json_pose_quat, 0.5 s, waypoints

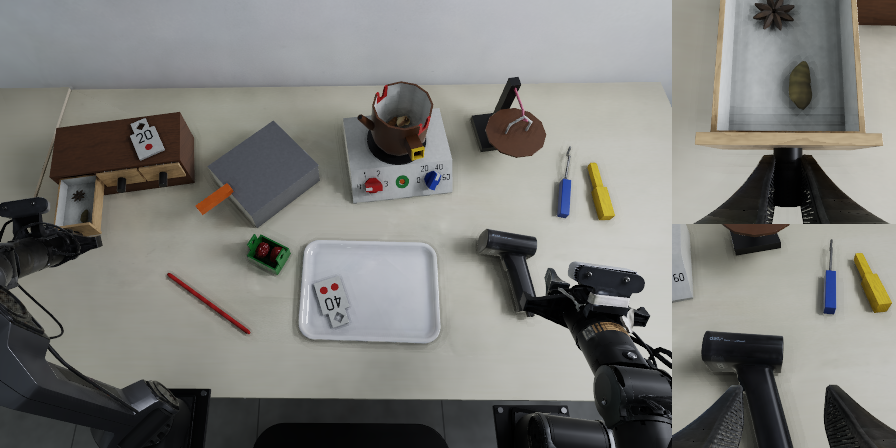R 224 -325 176, 78 -7 -62, -10 -100 0, 45. L 305 540 68, 54 10 -84, 18 -98 0, 15. Camera 0 -1 855, 41 5 -91, 5 -100 -3
{"right": {"position": [0.224, -0.325, 0.176], "rotation": [0.019, 0.898, -0.045, 0.437], "gripper": 0.045}, "left": {"position": [0.305, 0.540, 0.068], "rotation": [0.027, -0.954, -0.088, -0.285], "gripper": 0.015}}

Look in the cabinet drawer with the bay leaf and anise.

{"right": {"rotation": [0.020, 0.897, -0.046, 0.438], "gripper": 0.046}, "left": {"position": [0.348, 0.549, 0.069], "rotation": [0.025, -0.954, -0.091, -0.283], "gripper": 0.011}}
